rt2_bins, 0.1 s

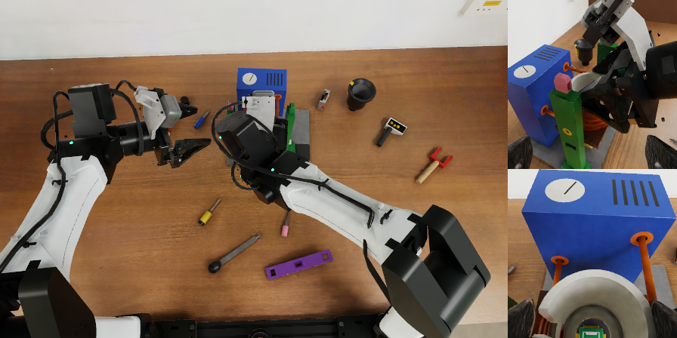R 432 3 171, 85 -6 -52, -6 -100 3, 69. L 385 125 232, 35 -89 -31, -93 -37 1, 76. Camera 70 30 787, 37 -2 -93, -3 -100 1

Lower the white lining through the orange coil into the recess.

0 125 128 129 128 128 128 82 125 135 132 128 131 128 61
